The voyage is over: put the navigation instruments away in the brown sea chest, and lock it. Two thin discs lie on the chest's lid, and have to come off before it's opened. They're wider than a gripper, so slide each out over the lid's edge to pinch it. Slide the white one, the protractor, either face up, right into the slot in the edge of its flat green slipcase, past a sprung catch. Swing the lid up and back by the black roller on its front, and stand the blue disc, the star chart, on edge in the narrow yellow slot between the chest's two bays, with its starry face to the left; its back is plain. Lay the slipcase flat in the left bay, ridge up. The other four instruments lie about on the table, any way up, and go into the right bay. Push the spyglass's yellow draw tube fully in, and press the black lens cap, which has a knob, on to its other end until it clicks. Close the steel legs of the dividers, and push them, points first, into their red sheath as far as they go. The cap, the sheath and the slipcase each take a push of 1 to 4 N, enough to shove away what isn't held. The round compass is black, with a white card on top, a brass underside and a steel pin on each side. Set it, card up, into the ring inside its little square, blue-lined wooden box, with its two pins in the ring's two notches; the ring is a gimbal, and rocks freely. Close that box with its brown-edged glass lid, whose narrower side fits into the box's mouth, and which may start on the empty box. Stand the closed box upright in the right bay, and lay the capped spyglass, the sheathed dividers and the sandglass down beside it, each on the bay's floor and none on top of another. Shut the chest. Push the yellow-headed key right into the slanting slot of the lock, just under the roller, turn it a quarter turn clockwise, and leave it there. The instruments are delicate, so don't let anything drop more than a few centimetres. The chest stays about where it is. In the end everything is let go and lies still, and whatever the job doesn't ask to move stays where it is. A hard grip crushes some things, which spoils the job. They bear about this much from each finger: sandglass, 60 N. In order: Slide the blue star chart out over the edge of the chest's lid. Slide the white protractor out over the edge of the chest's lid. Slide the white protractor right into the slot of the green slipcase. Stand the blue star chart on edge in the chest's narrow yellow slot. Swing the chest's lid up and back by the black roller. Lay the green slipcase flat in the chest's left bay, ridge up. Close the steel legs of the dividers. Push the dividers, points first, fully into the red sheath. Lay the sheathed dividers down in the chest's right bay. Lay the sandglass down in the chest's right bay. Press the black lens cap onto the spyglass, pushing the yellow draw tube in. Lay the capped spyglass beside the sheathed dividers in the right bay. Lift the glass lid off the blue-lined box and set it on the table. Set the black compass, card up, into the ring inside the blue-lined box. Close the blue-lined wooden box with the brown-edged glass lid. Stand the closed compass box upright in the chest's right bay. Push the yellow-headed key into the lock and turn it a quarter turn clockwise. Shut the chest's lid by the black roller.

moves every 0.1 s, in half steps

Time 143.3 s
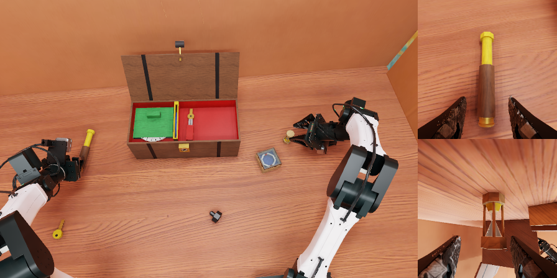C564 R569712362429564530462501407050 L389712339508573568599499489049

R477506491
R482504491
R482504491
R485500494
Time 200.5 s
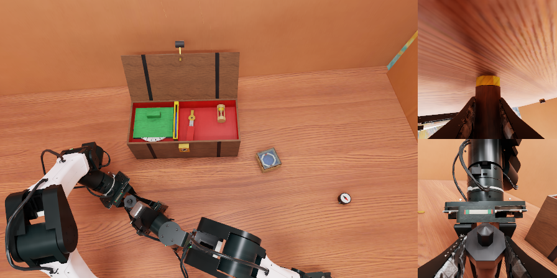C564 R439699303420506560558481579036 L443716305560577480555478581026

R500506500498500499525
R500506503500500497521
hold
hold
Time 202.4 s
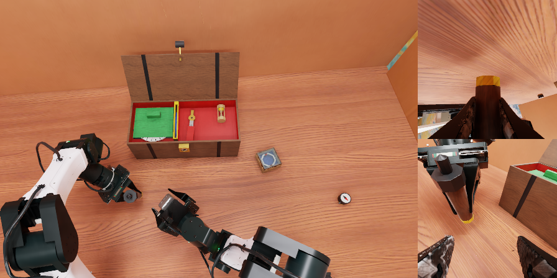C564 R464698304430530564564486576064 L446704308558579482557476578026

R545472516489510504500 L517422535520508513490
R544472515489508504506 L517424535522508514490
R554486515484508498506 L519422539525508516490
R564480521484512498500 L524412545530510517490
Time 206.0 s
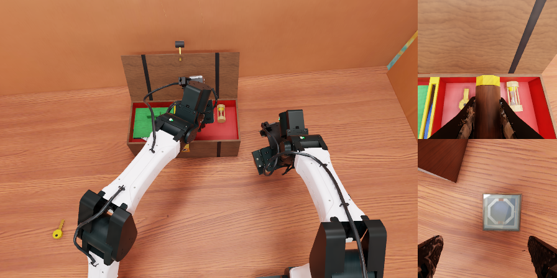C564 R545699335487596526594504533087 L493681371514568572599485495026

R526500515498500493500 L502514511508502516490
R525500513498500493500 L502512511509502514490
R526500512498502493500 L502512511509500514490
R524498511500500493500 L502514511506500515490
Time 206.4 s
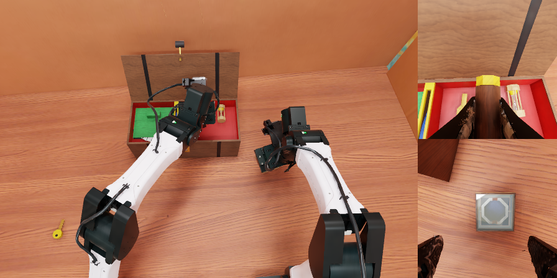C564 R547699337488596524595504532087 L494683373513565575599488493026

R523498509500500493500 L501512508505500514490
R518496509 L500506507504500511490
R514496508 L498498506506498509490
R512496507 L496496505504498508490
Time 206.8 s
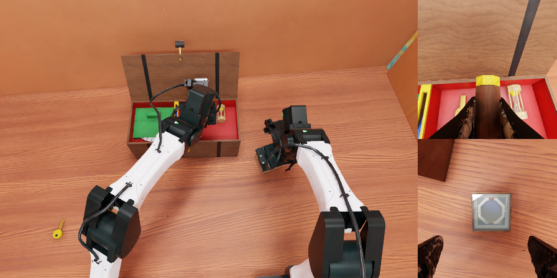C564 R548699337489597523595503531087 L494684373513565575599490492026

R512496507 L496498502504498508490
R511496506 L496498502504498508490
R509496504 L498500503502498507490
R506498502
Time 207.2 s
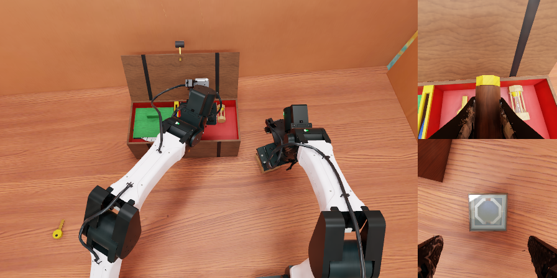C564 R549699338491597524595501532087 L494684374511564576599493492026

hold
L499494502
L499490502
L502490501
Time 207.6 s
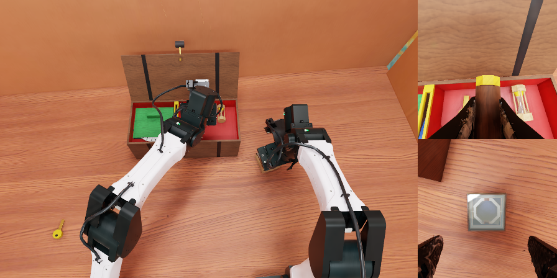C564 R549699338491597524595501532087 L494685374510565576600494492026

L502490501
L502490501
L502490501
L502490501
L502490501
L502492501
L502494501
hold
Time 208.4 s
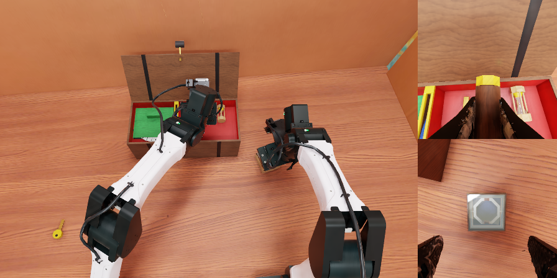C564 R549699338491597524595501532087 L494684374510564576600494492026

hold
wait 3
L501528498496500502490
L502550497492500504490
L502568497488500506490
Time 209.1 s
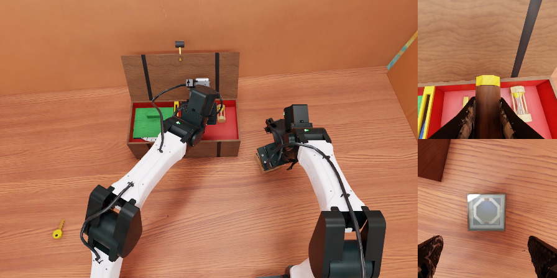C564 R549699338491597524595501532087 L494685374510565576600494492026

L502566497488500506490
L501564496489500504490
L501552496492500504490
L501550496492500504490
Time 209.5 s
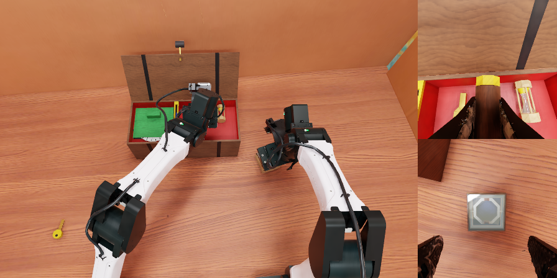C564 R549699338491597524595501532087 L494692374508568573600496492026

L501554496492500504490
L499552494492500504490
L499548494492500504490
L499546494492500504490
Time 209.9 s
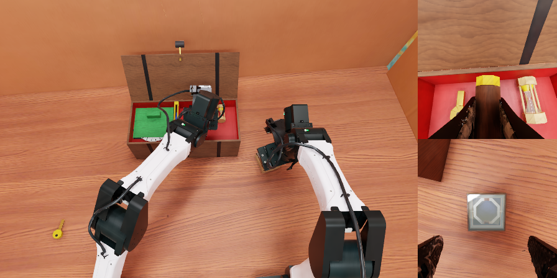C564 R549699338491597524595501532087 L494695374508569572600497492026

L499548494492500504490
L499546494492500504490
L499538494493500502490
L499530494
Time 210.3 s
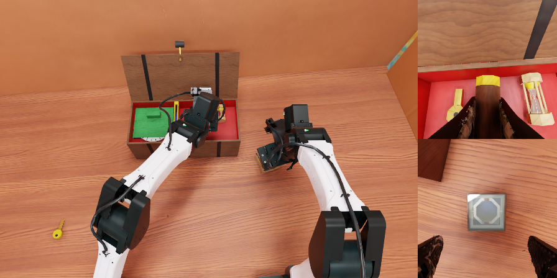C564 R549699338491597524595501532087 L494698374507571570600498492026

L501526496
L501526496
L501526496
L501524496
L499522494
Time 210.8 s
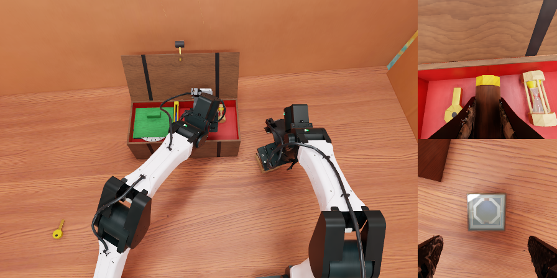C564 R549699338491597524595501532087 L494699373507571570600498492026

L498514496
L498510496
L498510496
L498510496
L500510497
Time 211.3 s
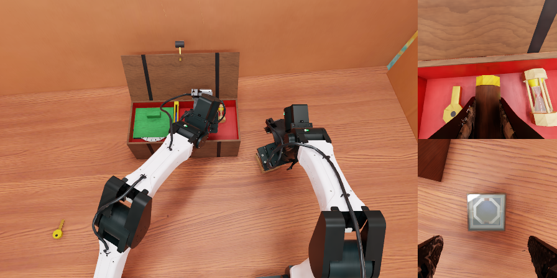C564 R549699338491597524595501532087 L494701373506572569600498493026

L500506497
hold
hold
hold
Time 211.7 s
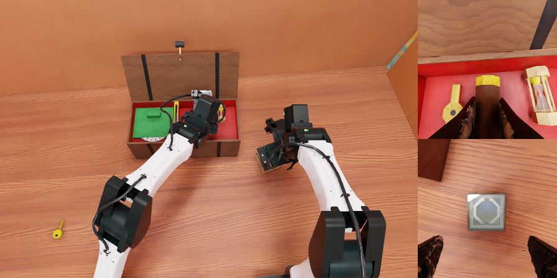C564 R549699338491597524595501532087 L494701373506572569600499493026

hold
L502498501500500500514
L502498501500500500509
L502498501500500500507
hold
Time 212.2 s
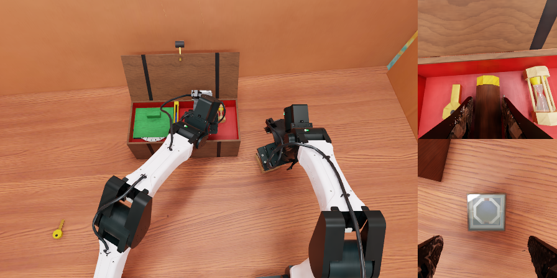C564 R549699338491597524595501532087 L494701373506572569600499493034

hold
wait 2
R497524508
R493544512
R490558510
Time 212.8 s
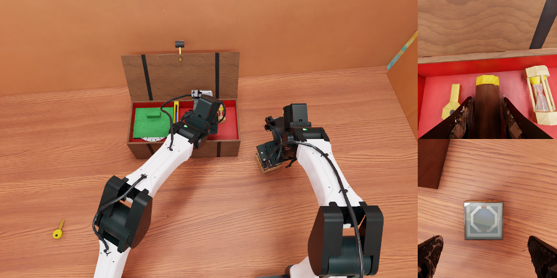C564 R549701341491596527595500532087 L494702373506572569600499493034

R490550493
R491546488493500500500
R492542491
R492544491
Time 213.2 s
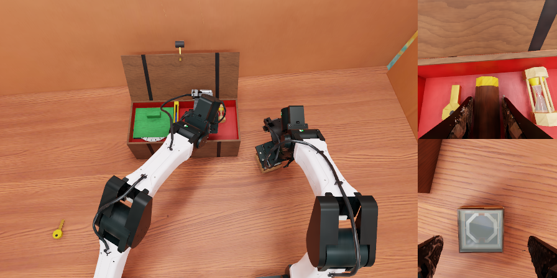C564 R549706343491596527595500532087 L494701373506572569600498493034

R491544486493500500500
R490538487
R490534487
R490534487
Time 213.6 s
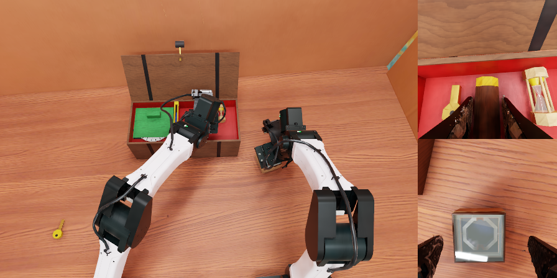C564 R549710344491596527595500532087 L494701373506572569600498493034

R488534486
R489532484
R488526483
R489520482
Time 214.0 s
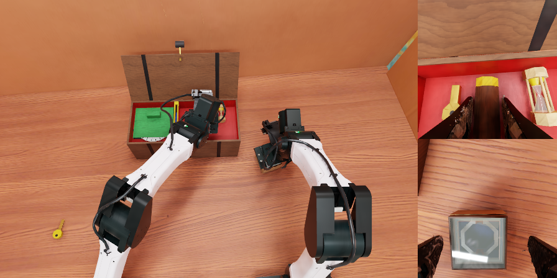C564 R549712344491596526595500531087 L494701373506572569600498493034

R488518483
R490518483
R490518483
R492514487
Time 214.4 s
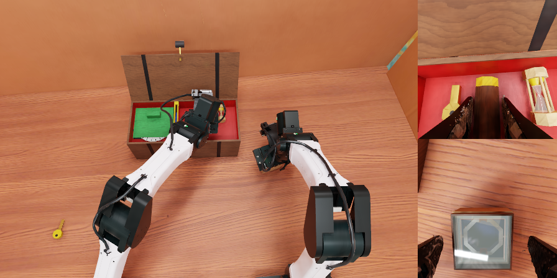C564 R548714343491597525595500532087 L494701373506572569600498493034

R495508494
R500504497
hold
hold
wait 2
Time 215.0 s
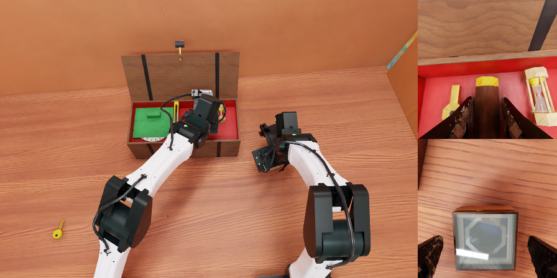C564 R548714342491597524595501532087 L494701373506572569600498493034

R500500500501500498460
R500500500501500498460
R498498499500500500460
R500498500500500500460
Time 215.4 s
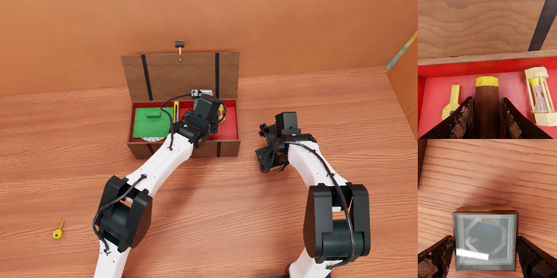C564 R548714342492597524595500532063 L494701373506572569600498493034

R500498500500500500460
R500498500500500500460
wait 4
R500478500 L500464500508500496500
R499458502503500500490 L500426500513500492500
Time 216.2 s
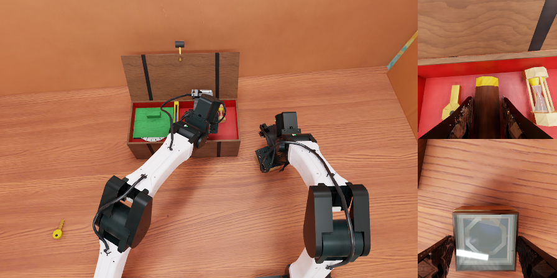C564 R548714342492597524595500532063 L494701373506572569600498493034

R500438507507500500490 L500410500516500492500
R499422514512500501490 L498394499517500490500
R498404526516500502490 L481388486517500490500
R499394534522500501490 L463390473516500492500
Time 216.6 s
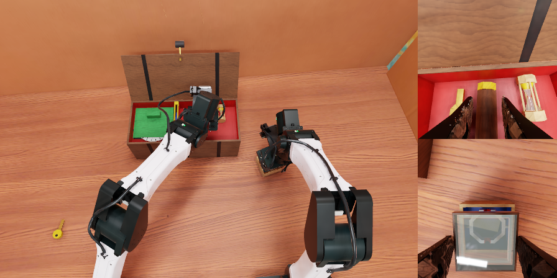C564 R548710338492598518595502532063 L494695373508570571600497492034

R503404532522500501490 L443408455512500494500
R507416528519502502490 L433428446508502496500
R511426523516504502490 L421448442
R511436523514502501490 L437460458
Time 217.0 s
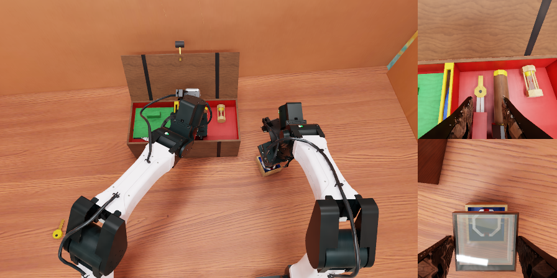C564 R548702340492598520595501532063 L486685364509567573600495493034

R519440522516506502490 L441464456503502500504
R530442520516508502490 L437468448
R538444516514512501490 L424470438500502500500
R531446518514510501490 L439464455
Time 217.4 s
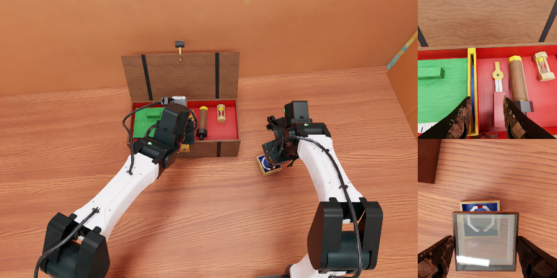C564 R551700339493598520596501528063 L477683357509569572600495493038

R531450518514510501490 L442468454
R538454516514510501490 L439482445502504501500
R545456513514512501490 L426488435
R536456515514510501490 L440480453
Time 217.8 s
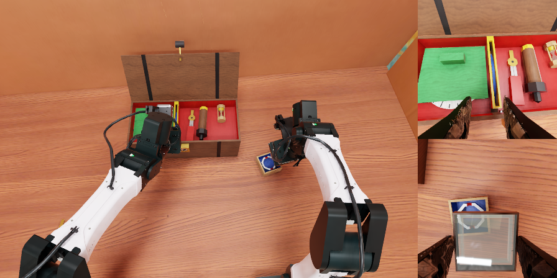C564 R556699339494598521597501523063 L467683349508570571600495493038

R533462512514510501490 L443480453503504500505
R534468511513510500490 L441488446502504501505
R543472509513512500490 L429496435
R536472509513510500490 L444492448
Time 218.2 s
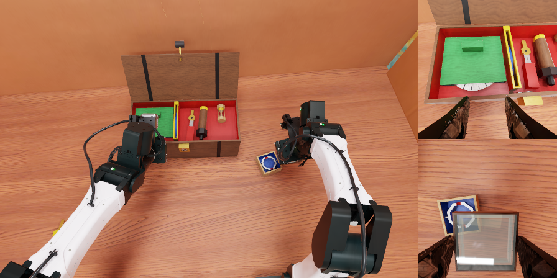C564 R561699340495597522598501519063 L458682341508570571600496494042

R535478506513510500490 L447494448502504501500
R535484503510510500490 L443500443
R540488500507512500490 L430506433499504502500
R532486501507510500490 L448502446
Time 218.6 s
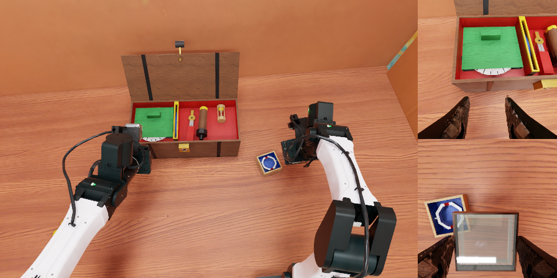C564 R565700339496597523599501514063 L450682335507571571600496494042

R532492501508508499490 L451506446499508502500
R534498501507510500490 L448512439499508502500
R540502497507512500490 L435516429497506500500
R533496499507510500490 L455508444500506500500
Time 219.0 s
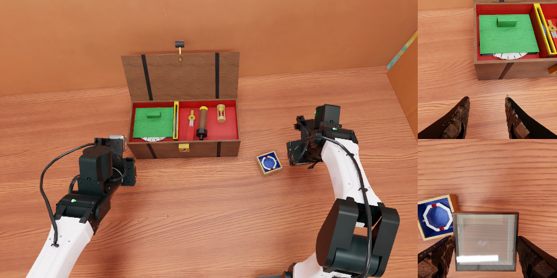C564 R570702339498597524600500509063 L439683326507571570600496495042

R530500500504508501490 L458512446499508502506
R532504501504508501490 L453520440499508502506
R537510500504510501490 L441524429498508503500
R530510497503508500490 L461516446499510502500
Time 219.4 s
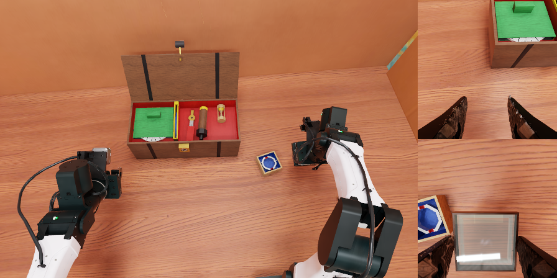C564 R574703339499597526600500505063 L430685318506573568600496496047

R527516497502508501490 L464516448500510503500
R528522499502508501490 L459524442499510502500
R535528496502510501490 L447528431499508502500
R528522496499508502490 L467520448502512501500
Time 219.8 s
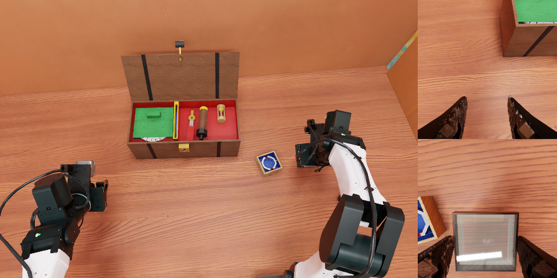C564 R577706338500596526600500502063 L420687310505574567600497497047

R525522496499506502490 L470520450502514501500
R524522498502506501490 L465526444499514502500
R530528497502508501490 L453530435499512502500
R524524495499506502490 L473522453503514502500
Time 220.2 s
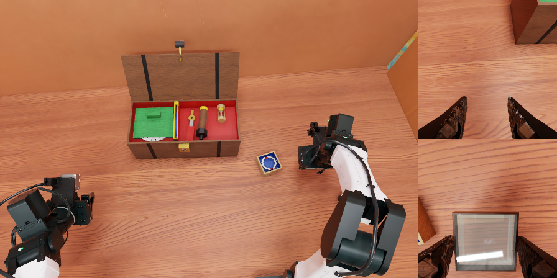C564 R580709338501596526600500499063 L412690302505576565600496497047

R520522497 L477524453503516502500
R516520499502504501490 L472528447503514502500
R517522500 L458532439502512501500
R515518496 L476524455503514502500
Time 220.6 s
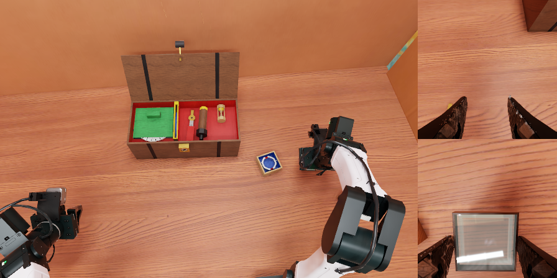C564 R582713338501597526600500497063 L403694293504577564600497497047

R514518498 L478528459503516502500
R513518500 L472534454503516502500
R513520500 L462542444503512502500
R510518497 L478530459505514504500
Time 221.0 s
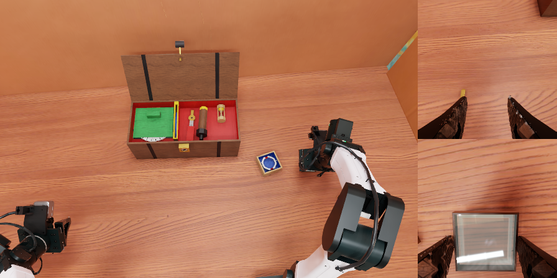C564 R582715338501597526600500497063 L394699286504578563600497497047

R510516497 L480530463505516504500
R510516500 L475536459506514502500
R510518500 L465540454505512504500
R510516500 L473526465506512505500
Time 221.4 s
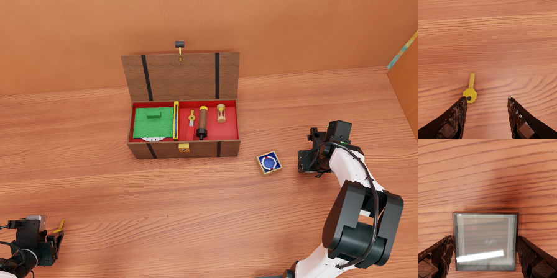C564 R582718338501597526600500497063 L388706278507579561600495495047

R508514499 L477518473507512508500
R510512500 L476512479508510509500
R508512499 L474510481508508509500
R508512499 L478506483508508509500
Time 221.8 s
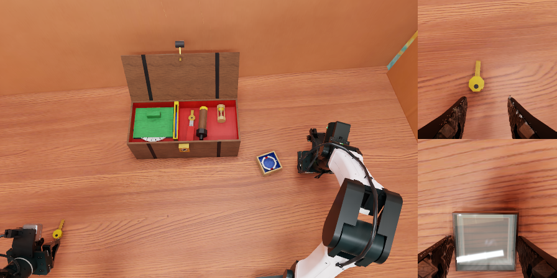C564 R582719338501597526600500497063 L384710273509579560600495493047

R508510499 L481502488508508509500
R510508500 L483500492510506507500
R510508500 L486500495508504506500
R510508500 L488498493508502506500
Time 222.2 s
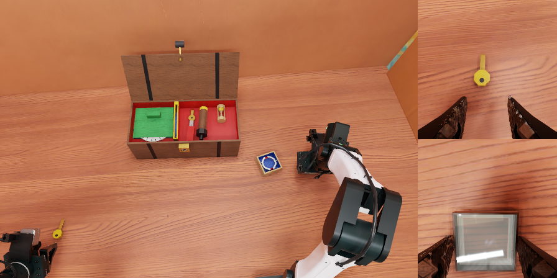C564 R582720338501597526600500497063 L382712271509579560600496491047

R508508499 L485498494508502506500
R508506499 L485498494508502506500
R508506499 L488496496508502506500
R510504500 L493492500508502506500
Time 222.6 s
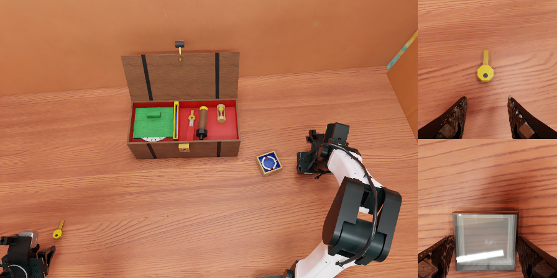C564 R582721338501597526600500497063 L381713270509580560599496491047

R510504500 L493490502508502506500
R510504500 L495490504509502504500
R510502500 L496492502508500503500
R508502499 L498492503508500503500
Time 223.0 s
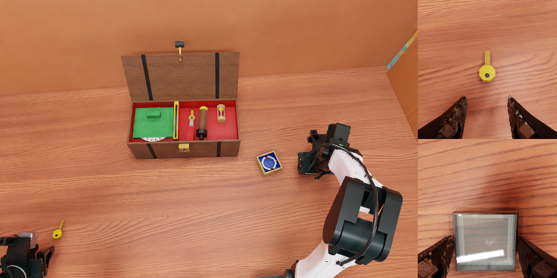C564 R583721337501597526600500495063 L380713270509579561599497490047

L499492504508500503500
L500494503
hold
hold
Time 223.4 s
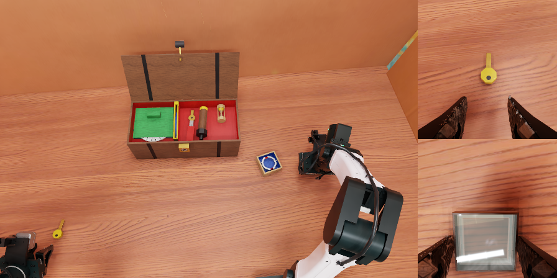C564 R584721337502597526600500496063 L379712270508577563599498490047

hold
hold
L504502498
L504504498
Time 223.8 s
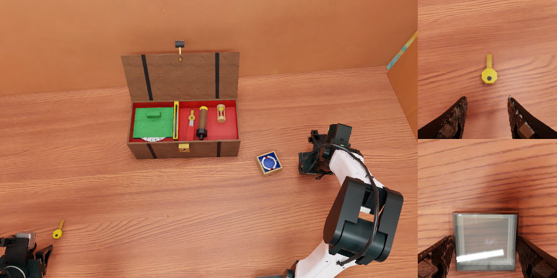C564 R584721337501597526600500496063 L379712270507577563599499490047

L504504498
L503502500
hold
hold
hold
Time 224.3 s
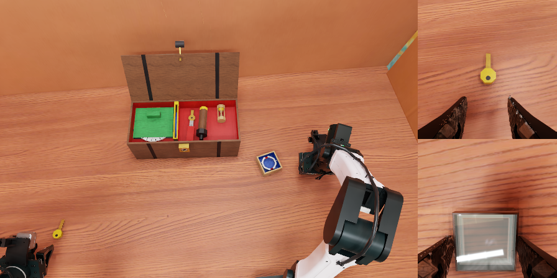C564 R584721337501597526600500496063 L380712270508577563599498490047

R497500500500502500524
R497500500500502500524
R497500500500502500519
hold
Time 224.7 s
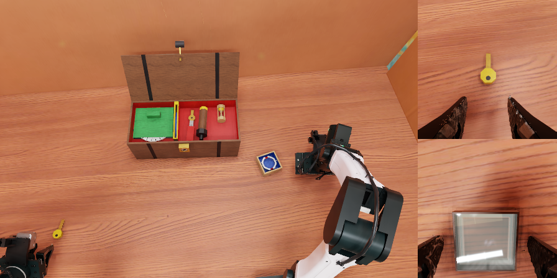C564 R584721337501597526600500496086 L380712270507577563599498490047

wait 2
R501456498
R502414497
R522382484504504498493
R548358486515506494493
